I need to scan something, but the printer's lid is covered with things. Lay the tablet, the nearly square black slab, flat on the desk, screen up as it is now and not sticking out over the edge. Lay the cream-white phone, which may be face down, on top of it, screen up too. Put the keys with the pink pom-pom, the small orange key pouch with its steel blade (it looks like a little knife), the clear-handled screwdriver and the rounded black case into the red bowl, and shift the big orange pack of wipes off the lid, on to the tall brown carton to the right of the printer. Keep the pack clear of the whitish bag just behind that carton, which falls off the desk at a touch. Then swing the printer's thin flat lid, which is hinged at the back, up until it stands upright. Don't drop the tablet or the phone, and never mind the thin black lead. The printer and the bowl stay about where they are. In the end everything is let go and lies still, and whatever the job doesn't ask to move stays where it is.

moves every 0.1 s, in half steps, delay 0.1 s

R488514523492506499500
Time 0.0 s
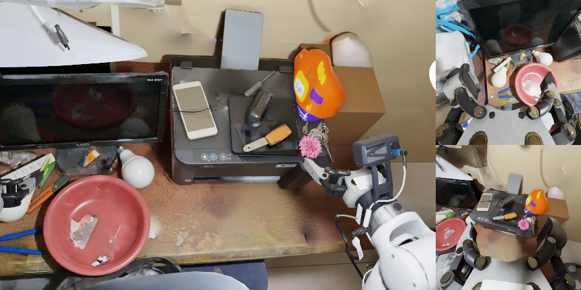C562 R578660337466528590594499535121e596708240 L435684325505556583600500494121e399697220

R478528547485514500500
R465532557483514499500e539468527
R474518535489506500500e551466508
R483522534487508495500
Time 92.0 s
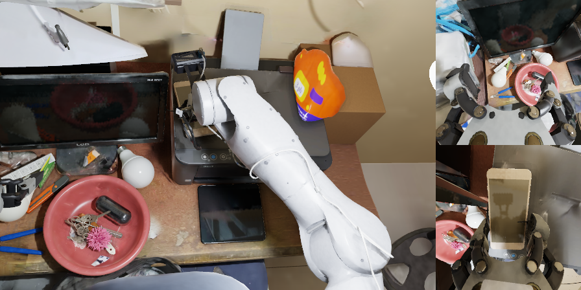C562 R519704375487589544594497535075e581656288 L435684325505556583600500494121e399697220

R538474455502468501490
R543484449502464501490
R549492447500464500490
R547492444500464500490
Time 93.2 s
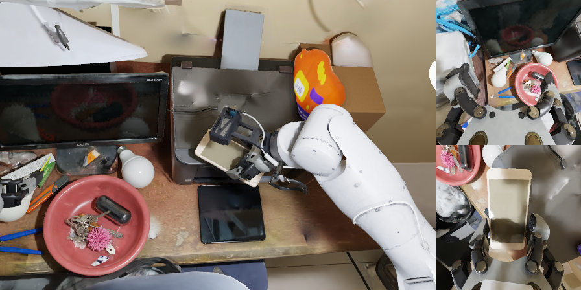C562 R543699340458589519536497593075e617654267 L435684325505556583600500494121e399697220

R541502450500468500490
R536512456502468501490
R526538465499472502490
R519558475499476502490e511506485
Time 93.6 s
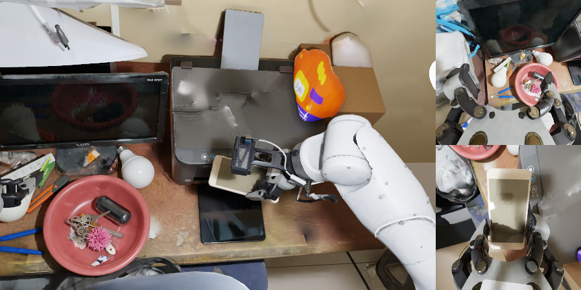C562 R550702331454588509513496599075e622655261 L435684325505556583600500494121e399697220

R511572485498482499490e502512494
R509574493498488499490
R500570496499488502490
R498572495498490499490
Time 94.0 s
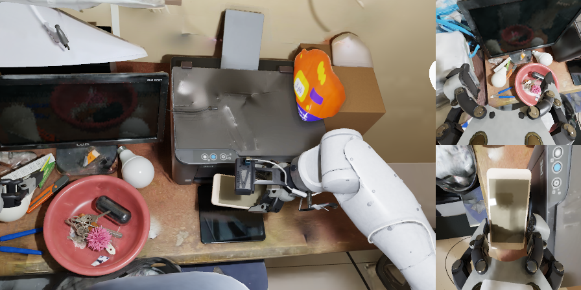C562 R552717329453588503501497600075e622658260 L435684325505556583600500494121e399697220

R496570498498490499490
R496570498499488502490
R496570500499492502490
R502572501
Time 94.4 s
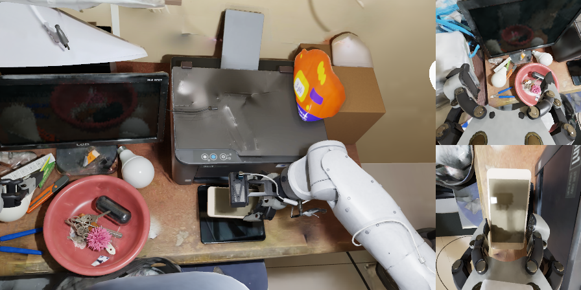C562 R552732329453588500494497600075e620661262 L435684325505556583600500494121e399697220

R497564501500496500490
R496562498
R497552501
R496544500
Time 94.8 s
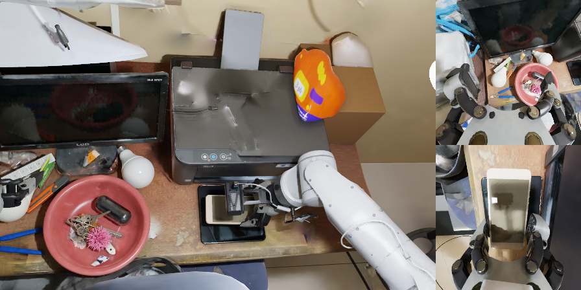C562 R553744329454589499492497600075e618664264 L435684325505556583600500494121e399697220

R495532502e490498513
R494524504e492490514
R500516504
R500512506
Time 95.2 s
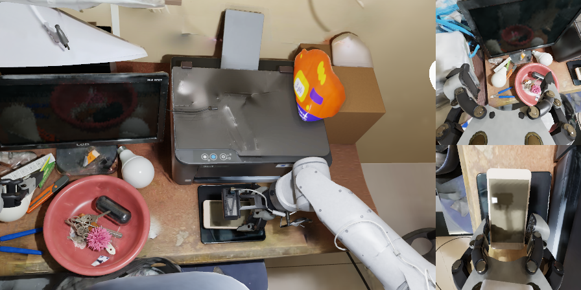C562 R552750329454589498492498600075e616665266 L435684325505556583600500494121e399697220

R498510506501500498490
R497512501
R496510500e493486510
R497512501501500498490e495482513
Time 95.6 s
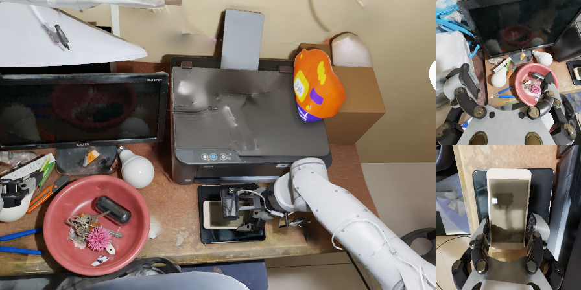C562 R552753329454589498492498600075e615665267 L435684325505556583600500494121e399697220

R500508504
R496502505
R496500505
R496498505
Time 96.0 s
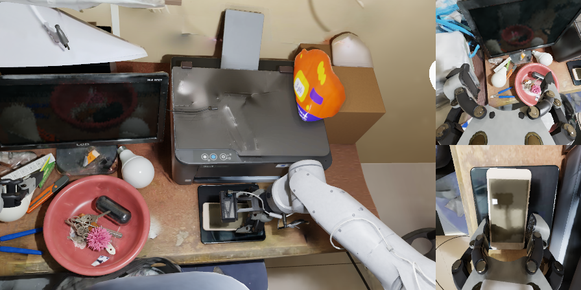C562 R552754329455589498492498600075e614663268 L435684325505556583600500494121e399697220

R497498503
hold
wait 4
R497498501501500498514
R499498502501500498513
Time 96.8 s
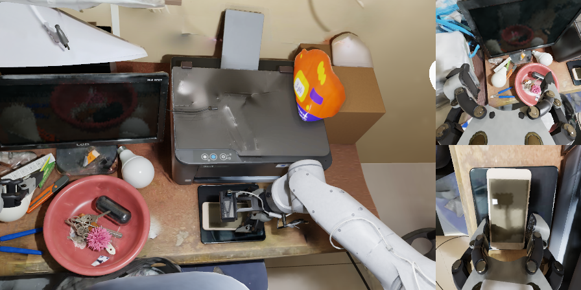C562 R552754329456590499492497600076e614663268 L435684325505556583600500494121e399697220

R499498502500500500511
hold
hold
hold
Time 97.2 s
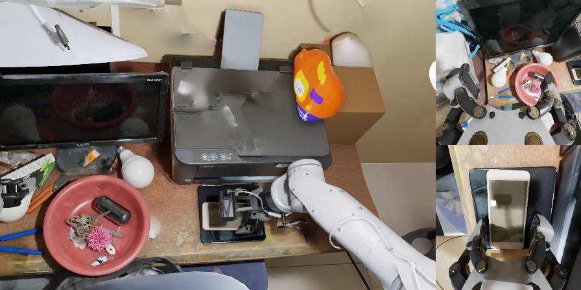C562 R552754330456590499492497600087e615662267 L435684325505556583600500494121e399697220

hold
R501476498503502499494
R500450496506504496494
R502414494514508493468
R504394491520512489472
R508384497521514487474
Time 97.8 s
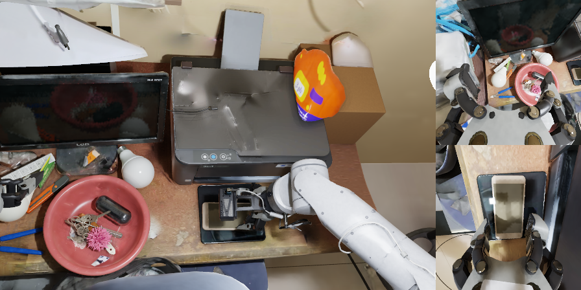C562 R552740328462592508498490599057e620657263 L435684325505556583600500494121e399697220

R508382506521514487488
R510382517523514488494
R512382523522512490500
R515390532523512488500
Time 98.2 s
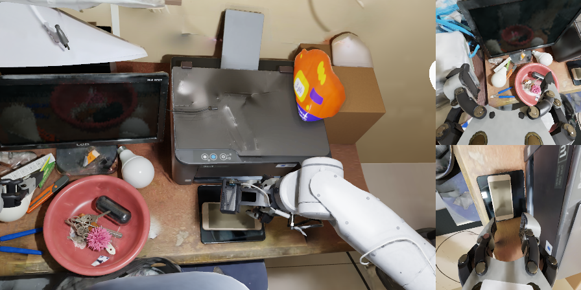C562 R555718330472593524506477597046e625650258 L435684325505556583600500494121e399697220

R515398541524514489500
R512414553523514488500
R514428565523514488500
R512450570520512489500e479500528
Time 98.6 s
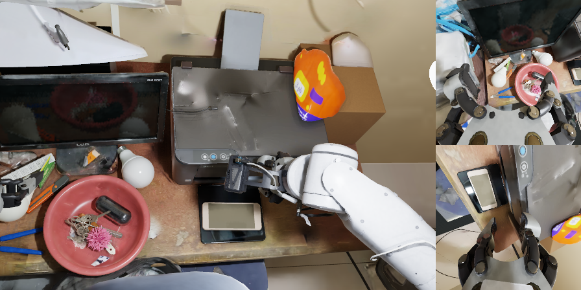C562 R559701340484590541513461591046e624646259 L435684325505556583600500494121e399697220

R514466569515510491500e478504532
R509482560511510494500
R512486564512510492500
R512490568513510490500
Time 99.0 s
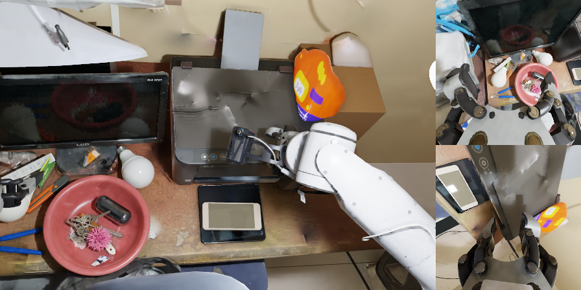C562 R562695354493586551517450585046e620645265 L435684325505556583600500494121e399697220

R512494570512510492500
R504500541506506496500
R506498542507506494500
R514496560510508491500
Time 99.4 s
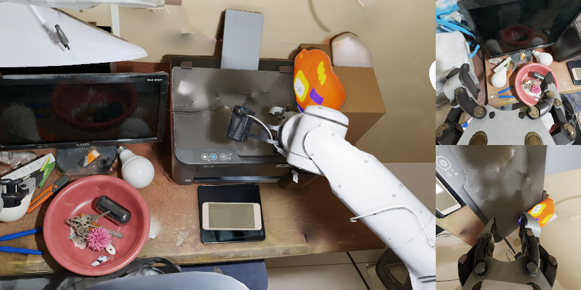C562 R564693365500582557518443580046e615645270 L435684325505556583600500494121e399697220

R514496571512510492500
R506500542507506494500
R506500542507506494500
R512496559509508493500
